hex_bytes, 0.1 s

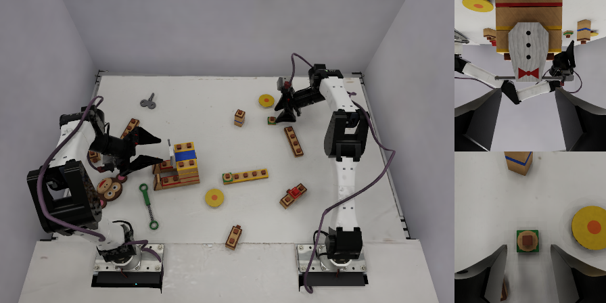R 205 918 684, -85 53 2, 3 0 100, 53. L -206 785 444, 70 71 12, -17 1 98, 68. Camera 965, 1 87 49, 100 -1 0

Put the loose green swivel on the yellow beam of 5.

8008008008008008006BE800800800800800800439
